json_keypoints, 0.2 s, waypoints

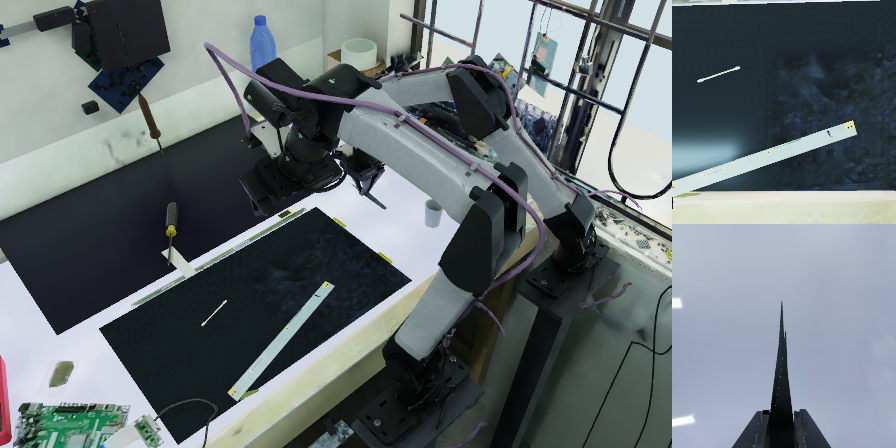R 451 -89 13, 0 0 -100, -2 -100 0, 9. L 272 262 295, 45 1 -89, -1 -100 -1, 90. Camera -308 659 870, 56 -49 -67, -66 -75 0
{"right": {"points": [451.0, -87.9, 133.1, 451.1, -74.0, 13.0, 450.6, -103.1, 13.2]}, "left": {"points": [217.3, 261.1, 402.1, 271.1, 207.0, 294.5, 272.0, 316.5, 295.6]}}

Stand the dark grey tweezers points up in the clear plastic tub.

{"right": {"points": [449.8, -87.7, 170.7, 457.7, -85.4, 50.5, 455.8, -105.3, 51.7]}}
